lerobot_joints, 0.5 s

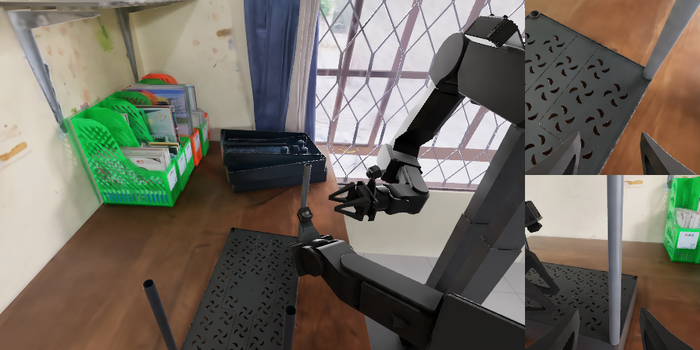R joints -9 15 80 -107 -2 -69 10, 318 10 193, 98 20 -1, 20 -98 0, 45. L joints 33 -44 -57 92 47 -25 -32, 410 128 124, 30 -67 -68, -90 -43 1, 45. Camera 462 603 663, 8 -83 -55, -100 -9 0
{"right_j1.pos": -8.9, "right_j2.pos": 15.1, "right_j3.pos": 79.7, "right_j4.pos": -106.6, "right_j5.pos": -2.4, "right_j6.pos": -68.9, "right_j7.pos": 10.0, "right_grip.pos": 45, "left_j1.pos": 32.8, "left_j2.pos": -44.0, "left_j3.pos": -57.4, "left_j4.pos": 92.1, "left_j5.pos": 47.4, "left_j6.pos": -25.3, "left_j7.pos": -31.7, "left_grip.pos": 45}

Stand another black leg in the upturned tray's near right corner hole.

{"right_j1.pos": -8.9, "right_j2.pos": 15.1, "right_j3.pos": 79.7, "right_j4.pos": -106.6, "right_j5.pos": -1.5, "right_j6.pos": -69.1, "right_j7.pos": 10.5, "right_grip.pos": 46, "left_j1.pos": 33.0, "left_j2.pos": -44.6, "left_j3.pos": -56.9, "left_j4.pos": 92.6, "left_j5.pos": 47.3, "left_j6.pos": -25.2, "left_j7.pos": -31.4, "left_grip.pos": 45}
